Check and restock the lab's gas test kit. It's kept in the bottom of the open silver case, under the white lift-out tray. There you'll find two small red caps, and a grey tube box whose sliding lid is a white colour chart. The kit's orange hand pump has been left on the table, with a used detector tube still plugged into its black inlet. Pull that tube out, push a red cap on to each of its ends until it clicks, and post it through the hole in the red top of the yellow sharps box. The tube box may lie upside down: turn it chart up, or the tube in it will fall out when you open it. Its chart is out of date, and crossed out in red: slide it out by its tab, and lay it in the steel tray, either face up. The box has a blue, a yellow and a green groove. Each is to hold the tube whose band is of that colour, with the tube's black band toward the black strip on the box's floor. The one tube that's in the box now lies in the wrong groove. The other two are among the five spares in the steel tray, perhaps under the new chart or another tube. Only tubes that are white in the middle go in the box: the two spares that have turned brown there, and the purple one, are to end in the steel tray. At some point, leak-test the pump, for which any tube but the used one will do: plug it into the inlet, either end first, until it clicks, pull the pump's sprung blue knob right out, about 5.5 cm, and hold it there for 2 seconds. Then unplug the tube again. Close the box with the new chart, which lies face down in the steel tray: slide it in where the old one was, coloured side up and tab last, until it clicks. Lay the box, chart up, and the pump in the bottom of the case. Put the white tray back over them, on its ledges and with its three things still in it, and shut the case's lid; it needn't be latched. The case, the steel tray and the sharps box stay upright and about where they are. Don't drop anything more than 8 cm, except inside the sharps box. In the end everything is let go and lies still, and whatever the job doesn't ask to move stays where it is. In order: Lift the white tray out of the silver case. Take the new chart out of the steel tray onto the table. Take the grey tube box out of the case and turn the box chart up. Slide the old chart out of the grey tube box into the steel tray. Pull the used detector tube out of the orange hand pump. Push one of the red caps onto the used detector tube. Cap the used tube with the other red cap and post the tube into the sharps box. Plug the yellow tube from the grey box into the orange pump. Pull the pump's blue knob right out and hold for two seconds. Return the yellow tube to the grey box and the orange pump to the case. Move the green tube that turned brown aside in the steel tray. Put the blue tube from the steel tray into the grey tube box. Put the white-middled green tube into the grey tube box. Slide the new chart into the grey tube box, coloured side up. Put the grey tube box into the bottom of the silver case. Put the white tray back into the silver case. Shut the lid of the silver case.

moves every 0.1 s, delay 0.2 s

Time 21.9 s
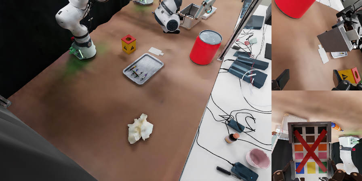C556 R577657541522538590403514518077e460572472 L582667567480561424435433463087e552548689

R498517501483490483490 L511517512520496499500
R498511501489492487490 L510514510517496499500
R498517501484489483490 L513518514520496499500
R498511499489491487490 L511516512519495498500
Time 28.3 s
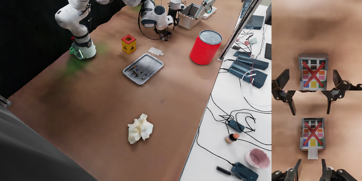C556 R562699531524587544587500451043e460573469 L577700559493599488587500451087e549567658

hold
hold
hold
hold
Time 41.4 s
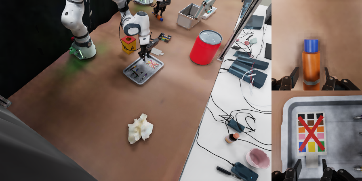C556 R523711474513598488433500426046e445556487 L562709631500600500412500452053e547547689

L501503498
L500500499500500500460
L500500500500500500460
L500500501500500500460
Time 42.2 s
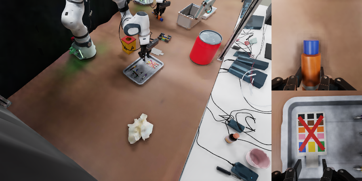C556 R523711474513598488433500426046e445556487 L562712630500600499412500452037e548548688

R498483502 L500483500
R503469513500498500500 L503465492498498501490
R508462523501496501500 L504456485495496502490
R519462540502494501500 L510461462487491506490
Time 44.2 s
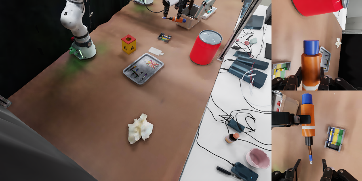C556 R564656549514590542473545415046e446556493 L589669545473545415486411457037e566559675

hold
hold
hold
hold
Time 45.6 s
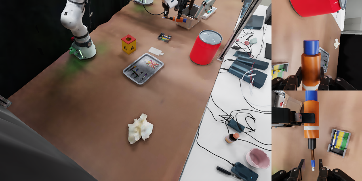C556 R567665553521588542478546414032e449559494 L590668545473545415486411457037e566559675

R504510503
R505510504
R503507504
R502502501
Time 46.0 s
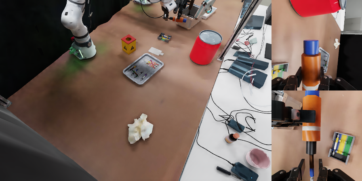C556 R568671556522588541478545414032e452561496 L590668545473545415486411457037e566559675

R501499498500500500468
R500499499500500500468
R499500500500500500470
R499500501500500500481
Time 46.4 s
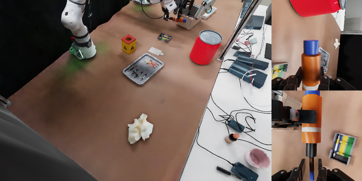C556 R569672556523588541478546414019e453562496 L590668545473545415486411457037e566559675

R500500500500500500490
R500500500500500500490
R495500501500500500490
R490501503
R485501505
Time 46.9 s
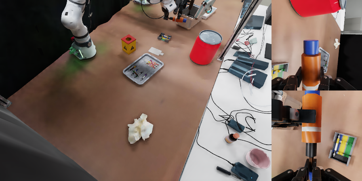C556 R569672556523588541478546414009e453562496 L589668545473545415486411457037e566559675

R484502506
R482501506
R477501506
R475500507
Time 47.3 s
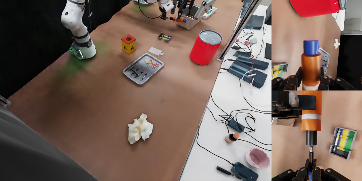C556 R562673558522588541478545414009e449559497 L590668545474545415486411457037e566559675

R478500506
R489501503
R497501501
hold
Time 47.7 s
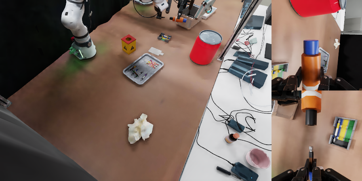C556 R554673561523588541478545414009e445556497 L590668545474545415486411457037e566559675

hold
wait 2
L497504506502503494490
L495507512503506488490
L490514525507513477490
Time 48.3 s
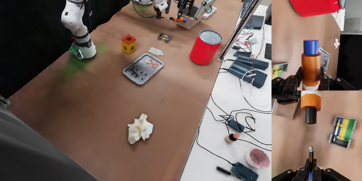C556 R554673561523588541478545414009e445556497 L589669546473547416482412457037e565559676

L487518535509519468490
L485522541512523466490
L485521540512525467490
L487522540513527470490
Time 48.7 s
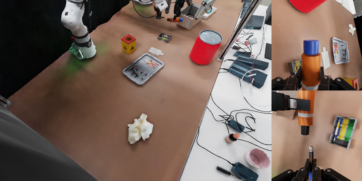C556 R554673561523588541479546414009e445556497 L584677558477567429437434458037e559555677

L487523541513529471490
L486523542514531474490
L487522541515532476490
L488521541516534479490
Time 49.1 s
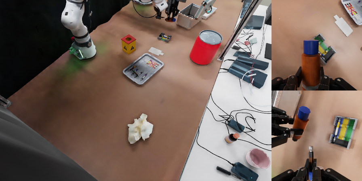C556 R554673561523588541479546414009e445556497 L577687575484587453404475487037e552552680

L489520541517535480490
L488521542518536484490
L488520541519537485490
L492523532515528490490
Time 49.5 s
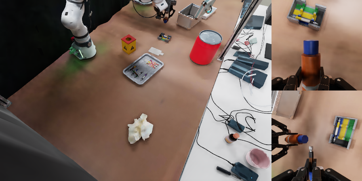C556 R554673561523588541479546414009e445556497 L571696592492598482407500537037e548551681

L495525520510519494490
L498525508505509498490
L502520501
L502513496
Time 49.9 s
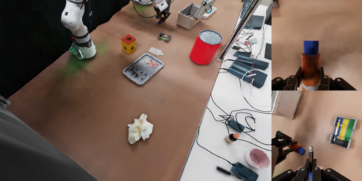C556 R554673561523588541479546414009e445556497 L568707603499600501423499564037e548552677

L501513499
L500508498
L501502498
L500500500
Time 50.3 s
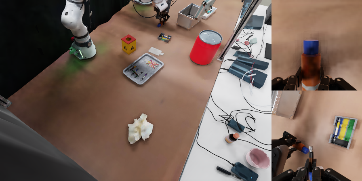C556 R554673561523588541479546414009e445556497 L568711602499600501423499564037e549555673

hold
hold
hold
hold
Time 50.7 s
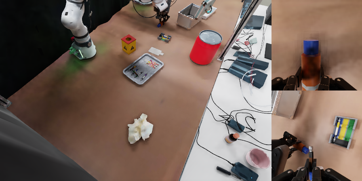C556 R554673561523588541479546414009e445556497 L568711602499600501423499564037e549555673

L500500500500500500517
L500500500500500500517
L500500500500500500517
L500500500500500500511
L500492500
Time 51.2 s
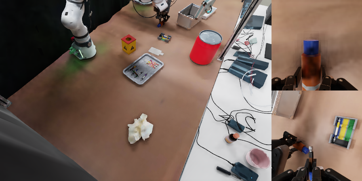C556 R554673561523588541479546414009e445556497 L568711602499600500423499564051e549555673

L500483500
L500463501
L499450502
L512442506502508500481
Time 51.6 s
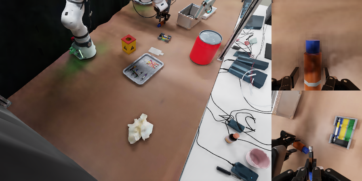C556 R554673561523588541479546414009e445556497 L568705602500600500423500564053e547552679

L525443509503515500481
L547461512503524500483
L558477514504532500492
L565491516505535500500
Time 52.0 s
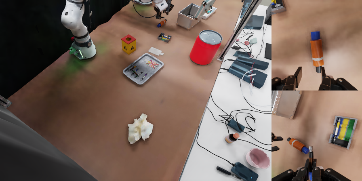C556 R554673561523588541479546414009e445556497 L578682605501600502439499579034e545546692

L565491514505536500500
L563489513505536500500
L564490515506535501500
L564490515506535501500
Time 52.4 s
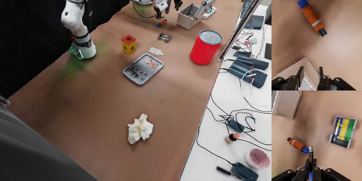C556 R554673561523588541479546414009e445556497 L606678612505600508488493599033e549547692

L564490514506535502500
L561497514506534502500
L559505513507532503500
L534528506504518502500
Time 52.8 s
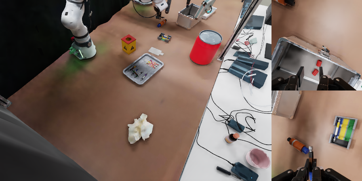C556 R554673561523588541479546414009e445556497 L632674619509599513539485591033e557550689

L511546500501505501500
L496552497
L500546499
L503530500e520513495
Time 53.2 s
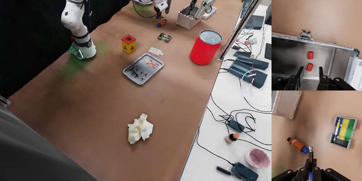C556 R554673561523588541479546414009e445556497 L640690620509598515554482582033e566556683

L501522499e518510499
L502509499
L501503499
L499500498
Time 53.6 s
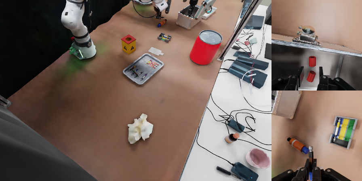C556 R554673561523588541479546414009e445556497 L641700621509598515554482582033e572560680

hold
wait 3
L501507501500500500495
L501514502500500500495
L502519502
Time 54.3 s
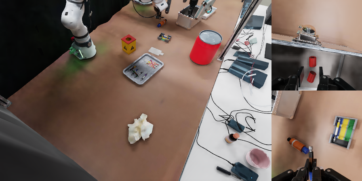C556 R554673561523588541479546414009e445556497 L641700620509598515554482582032e573561679

L502518502
L503514502e512507502
L503512502e513507503
L504512502
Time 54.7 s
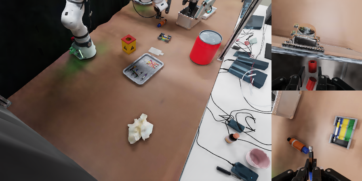C556 R554673561523588541479546414009e445556497 L641707621509598515554482582028e576563678

L502512501
L499507499
L501502500
L502500500500500500471
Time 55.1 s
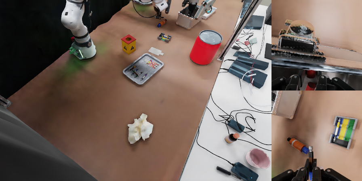C556 R554673561523588541479546414009e445556497 L641712622509598515554483583028e579565678

L501500500500500500471
L501500500500500500473
L500501500500500500480e504501503
L500500500500500500480e504501503
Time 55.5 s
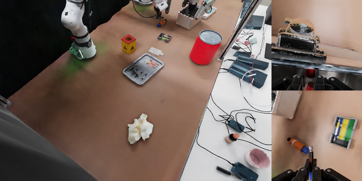C556 R554673561523588541479546414009e445556497 L642711622509598515554483583019e579566678

L500500500500500500480
hold
hold
hold
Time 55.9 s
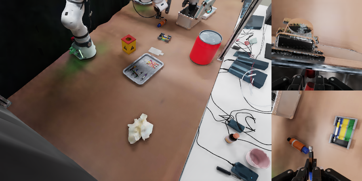C556 R554673561523588541479546414009e445556497 L642711622509598515554483583019e580566679

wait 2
R498492496 L500492499
R496485493 L499483498
R503481490497484492490 L498462498
R512483490494468483490 L497447499
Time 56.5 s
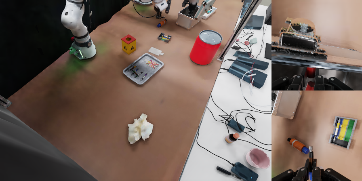C556 R554670560523588541479546414009e445556496 L642709621509598515554482583019e578563680

R521491491493462479490 L497439502
R523494492493461478490 L498440503e479478524
R522495495492461478490 L493449498497494502490e481482522
R523494494492461477490 L489453494494488502490
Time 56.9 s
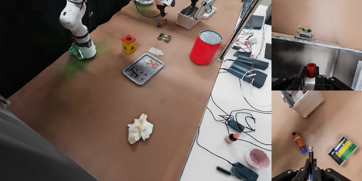C556 R561665556526585545539534414009e445556492 L641686620509598515554482583019e570556687

R523494494491461476490 L476475483488475505490
R523494495491462475490 L467492477483464508490
R522494495491463474490 L464504474482461512490
R523494495491463474490 L466501476483461513490
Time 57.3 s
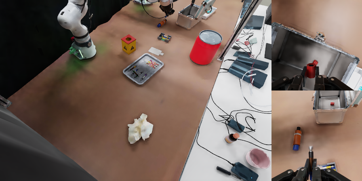C556 R571662553528582550587500450009e451560486 L633674614500600501521500598019e563550693

R523495493490463474490 L465496474485462516490
R523494494489463473490 L465497475486462518490
R522494495489464473490 L466499475488463521490
R522494495489465472490 L467498475490464523490
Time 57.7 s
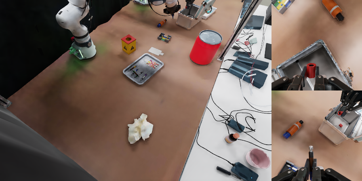C556 R580659550531578555591459506009e457567477 L619674603484595473460519590019e559549694

R523495495489466472490 L466496474492465526490
R522495495489467472490 L467497475492466527490
R516496497492476480490 L467498475494469530490
R509498499495485488490 L467499474495470532490
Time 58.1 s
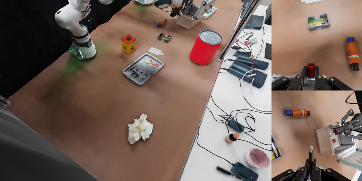C556 R590656548534573559550433554009e462574470 L605673592470581450416503554019e559549693

R503499501497493494490 L469498474496473534490
R500499502 L469497474496474535490
L468498475498477537490
R499501501 L469498475499479538490
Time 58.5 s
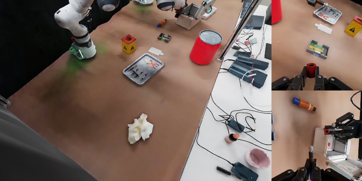C556 R593656548534572561535430562009e464579466 L591673581459559430411458517019e563551691

R499502501e501505494 L469498475501482540490
R499502501e501505494 L470498474501484541490
L470498475501488541490
L471498476501490541490
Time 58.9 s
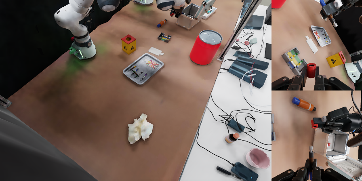C556 R593656548534572560535431563009e464579466 L577672570453533418449414495019e571556687

R499499502 L479498482501494530490
L487499488501496519490
L496498495501498508490
hold
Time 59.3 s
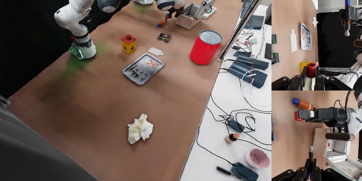C556 R593656548534572560535431563009e464579465 L567671562451511413494401491019e579563683

hold
hold
hold
hold
